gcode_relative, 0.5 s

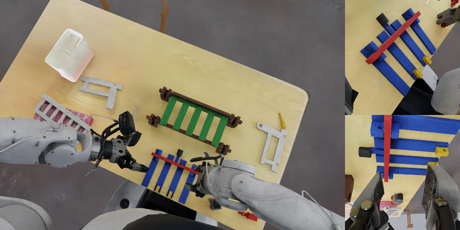R 220 -31 111, -7 27 -96, -99 -16 3, 46. L 227 149 139, 30 -81 -50, -61 -56 56, 119. Camera 204 42 920, 22 9 -97, 39 -92 0

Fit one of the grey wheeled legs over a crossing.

T1 G91 G1 X-38.8 Y-93.7 Z-11.6 A-0.1 B-1.1 C17.3 S46.6
T2 G91 G1 X0.0 Y0.0 Z0.0 A0.0 B0.0 C0.0 S120.1
